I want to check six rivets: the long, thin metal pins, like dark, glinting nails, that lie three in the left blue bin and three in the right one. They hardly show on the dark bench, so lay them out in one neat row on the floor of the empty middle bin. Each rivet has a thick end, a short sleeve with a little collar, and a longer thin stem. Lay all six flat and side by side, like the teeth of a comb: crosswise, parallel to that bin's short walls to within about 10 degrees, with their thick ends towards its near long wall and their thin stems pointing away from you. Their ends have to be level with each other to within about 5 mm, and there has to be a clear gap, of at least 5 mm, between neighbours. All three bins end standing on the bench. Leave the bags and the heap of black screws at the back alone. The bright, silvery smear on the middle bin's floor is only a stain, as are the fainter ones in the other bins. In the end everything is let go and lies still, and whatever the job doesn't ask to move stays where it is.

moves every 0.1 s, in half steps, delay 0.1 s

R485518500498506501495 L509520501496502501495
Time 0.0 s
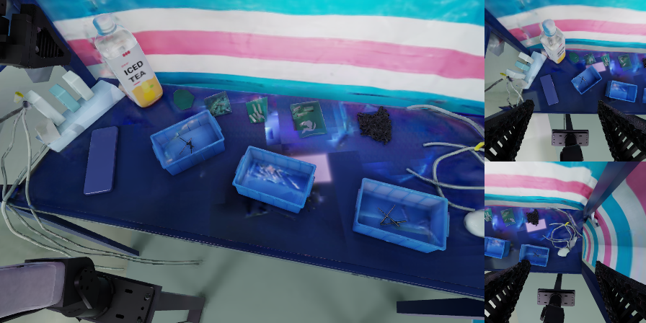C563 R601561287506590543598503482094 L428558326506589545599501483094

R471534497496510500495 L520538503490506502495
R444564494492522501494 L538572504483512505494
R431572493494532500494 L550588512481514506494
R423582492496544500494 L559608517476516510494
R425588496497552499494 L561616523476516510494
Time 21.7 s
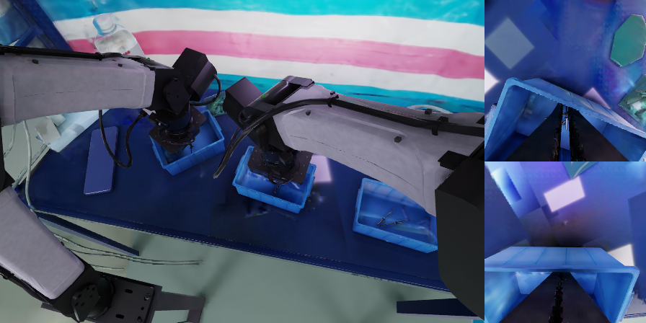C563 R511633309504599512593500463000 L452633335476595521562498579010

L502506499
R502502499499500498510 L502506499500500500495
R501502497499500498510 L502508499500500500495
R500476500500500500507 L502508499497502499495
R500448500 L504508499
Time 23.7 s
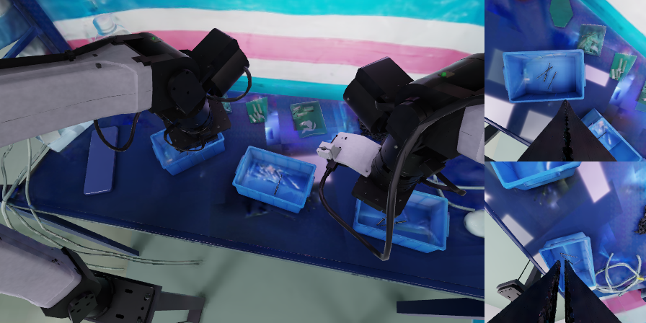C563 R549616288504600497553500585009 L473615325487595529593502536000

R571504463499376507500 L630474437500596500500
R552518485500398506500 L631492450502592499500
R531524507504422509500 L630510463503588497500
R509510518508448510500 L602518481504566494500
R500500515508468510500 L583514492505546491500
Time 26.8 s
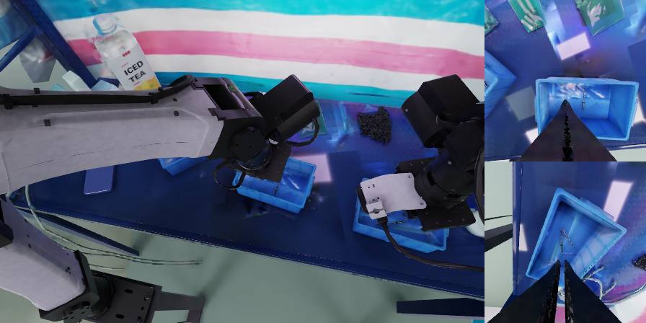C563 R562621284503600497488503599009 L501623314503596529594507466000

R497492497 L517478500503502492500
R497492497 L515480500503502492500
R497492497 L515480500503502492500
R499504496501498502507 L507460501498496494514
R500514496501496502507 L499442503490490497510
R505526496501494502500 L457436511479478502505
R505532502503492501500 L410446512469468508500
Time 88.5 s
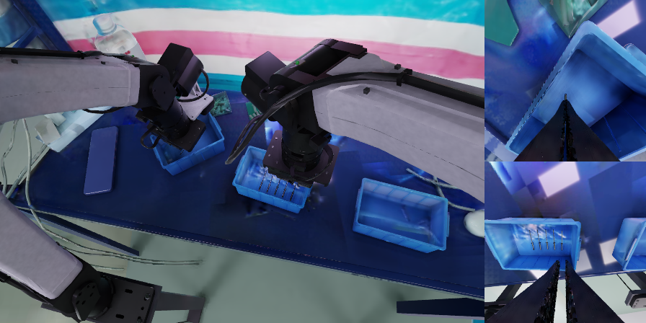C563 R519615298498600501593502462011 L458633335491598519587517453003

R663454439494496496500 L497510499
R656468444494492496500 L497510499
R638466451497490499500 L499510496
R625464456500488500500 L499510496
R597468461501488502500 L499510496
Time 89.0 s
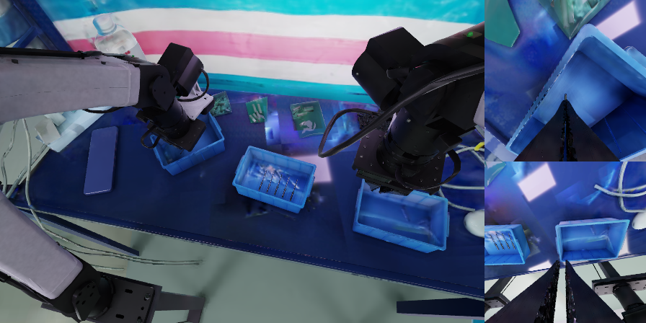C563 R549608290499600498591500458011 L458633335491598519587517453003

R573474466500486500500 L499510496
R539480474498486501500 L499510496
R518484480498488501500 L497510497
R506484483498492501500 L499508496
R506484483 L499508496
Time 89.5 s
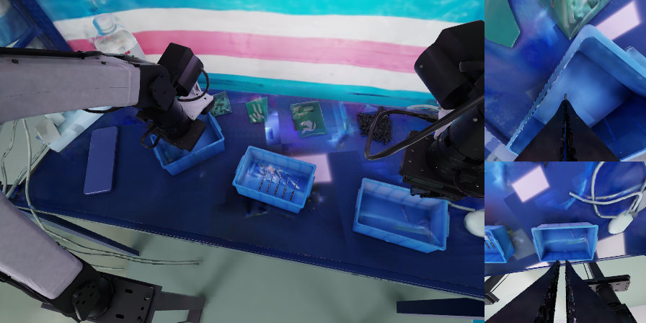C563 R560606288499600499592500461011 L458633335491598519587517453003

R506484483 L499508496
R504484483 L499508496
R504484483 L499508496
R504484483 L499508496
R505484485 L499508496
R504484483 L499508496
R505484485 L499508496
R504486490 L499508496
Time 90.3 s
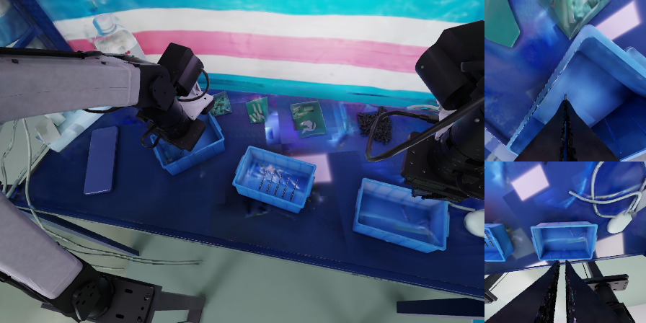C563 R560606287499600498593500462011 L458634335491598519587517453003

R504488490 L499508496
R503488490 L499508496
R503488490 L499508496
R503488490 L499508496
R503488490 L499508496
R503488490 L499508496
R503490492 L499508496
R502494495 L499508496
L499508496
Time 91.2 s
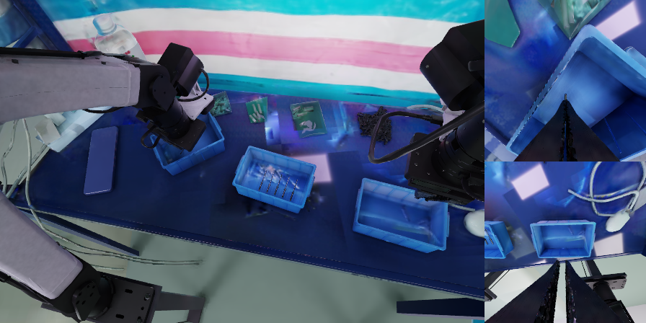C563 R561604286499600498593500463011 L458634335491598519587517453003

L499508496
L499508496
L499486496
L499464496
L499454496497522499500
L499444498497544497500
L501442497496570495500
L503442497494588491500
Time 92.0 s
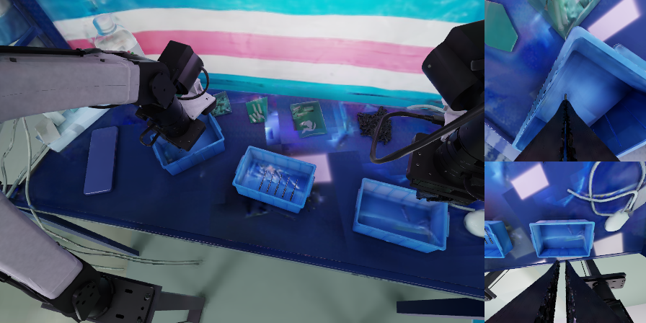C563 R561604285499600498593500463011 L458633335491598519581518444003

L507440495495598487500
L510440494495604487500
L514444486494608485500
L516448481492610486500
L515458479490610487500
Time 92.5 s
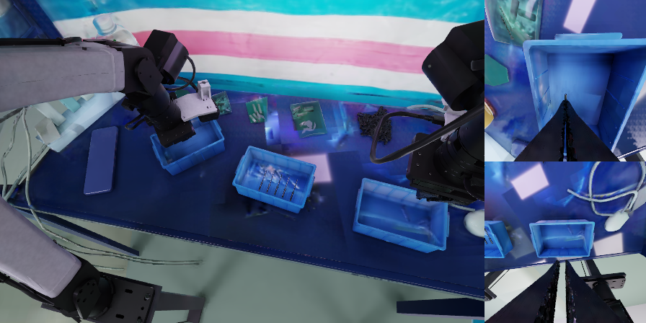C563 R561604285499600498593500463011 L459630335502599514539512409003

L513468478489610489500
L510482477486608493500
L506494472483608494500
L503498471481608495500
L501494471481608495500
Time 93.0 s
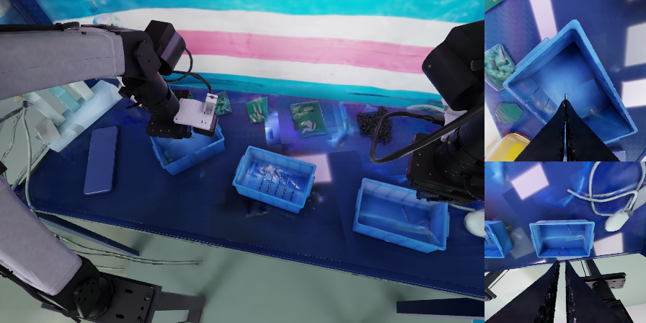C563 R561604285499600498593500463011 L462629335509599506477508403003

L500504474484582493500
L500516472486556493500
L499516470486532493500
L500514472486518493500
L500508474489510494500
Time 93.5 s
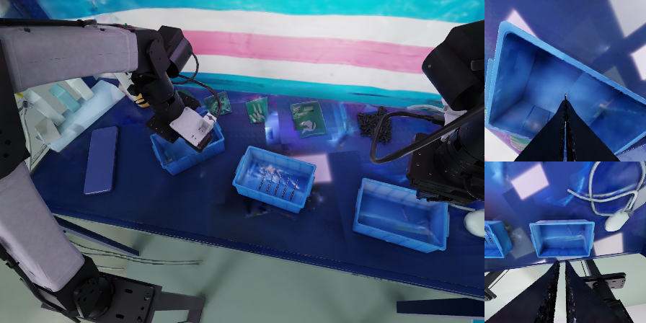C563 R561604285499600498593500463011 L462633333509600498441503419003

L502506478491504493500
L503500481493502492500
L503500480493502492500
L503500480493502492500
L503500480493502492500
L503500480493502492500
L503500480493502492500
L503500481493502492500
L503500481493502492500
L503500481493502492514
L503500480493502492514
L503498481493502492509
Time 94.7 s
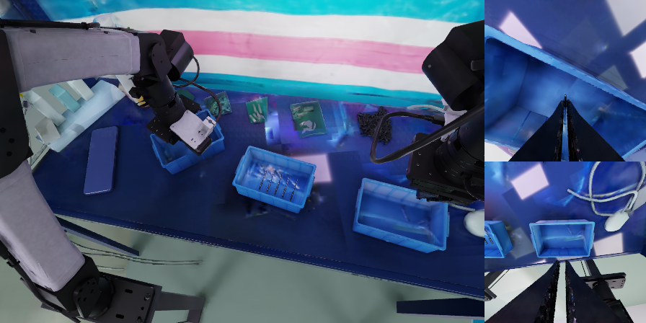C563 R561604285499600498593500463011 L462634332509600497439503421011

L501498482493502492500
L502498484493502492500
L502498484493502492500
L502474484493500492500
L502450484493500494500
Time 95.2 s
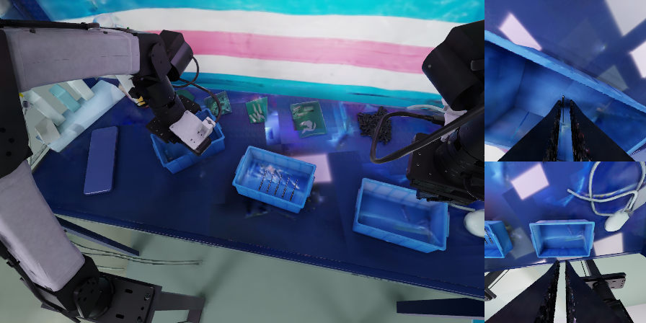C563 R561604285499600498593500463011 L462634332509600496439503421016

L502436484493468494500
L502424484496436495500
L503422486499398496500
L504424488501372497500
L501438480498356501500
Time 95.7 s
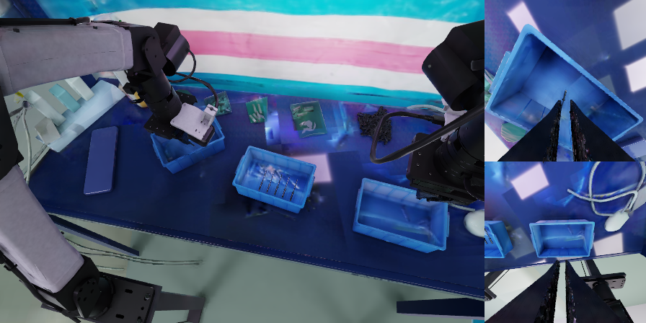C563 R561604285499600498593500463011 L462629333510600500464503407016

L498452479494348502500
L497456486497344503500
L498454490500342504500
L497452493500342506500
L495452493500340506500
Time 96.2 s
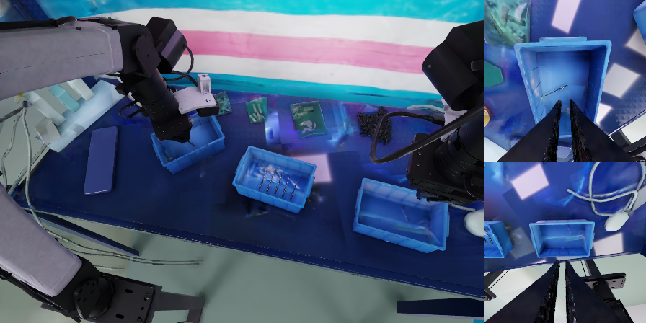C563 R561604285499600498593500463011 L460625333503600503550501413016

L494452491498340505500
L493450494498340505500
L496454500497340503500
L499464503497340503500
L498478501494340502500
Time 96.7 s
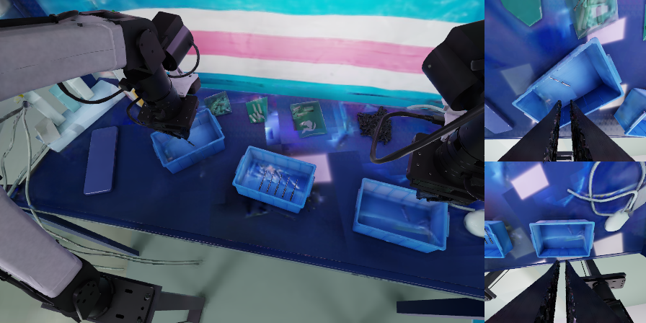C563 R561604285499600498593500463011 L459622333498600501599502490016

L497490499491342504500
L497498499490358502500
L498498501492376501500
L497492499494414502500
L497484499496448501500
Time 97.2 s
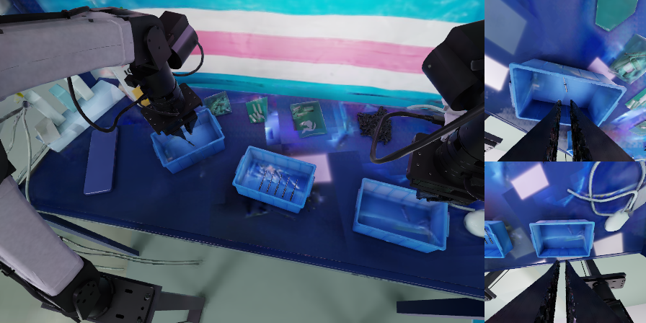C563 R561604285499600498593500463011 L458624332499600495574504567016

L497480499498472501500
L497480497498484501500
L499480496498490501500
L499480496498494501500
L499480496
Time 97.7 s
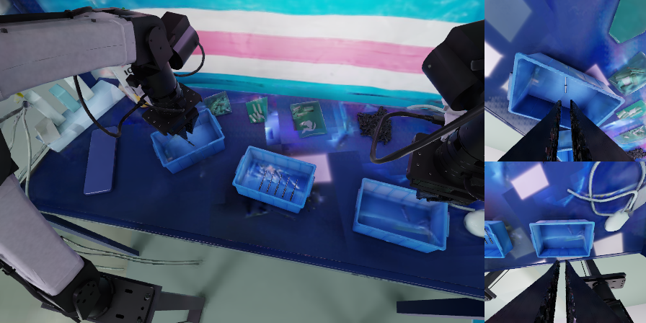C563 R561604285499600498593500463011 L458624332499600495562505578016

L499480496
L497480497
L497480497
L496482495
L497486493
